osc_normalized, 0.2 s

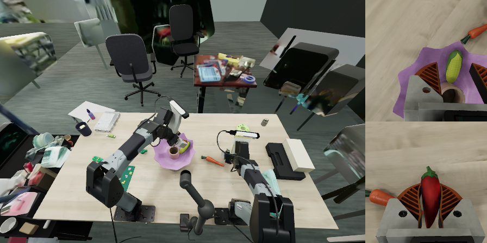R 308 -263 68, 62 3 -78, -7 -99 -9, 29. L 326 25 211, 34 -48 -81, -82 -57 -1, 55. Camera -130 -7 877, 66 3 -75, 3 -100 -1

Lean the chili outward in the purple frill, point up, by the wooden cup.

[-0.025, 0.075, 0.071, -0.011, 0.034, 0.026, 0.55, -0.005, 0.089, 0.000, 0.001, 0.034, 0.084, -0.01]
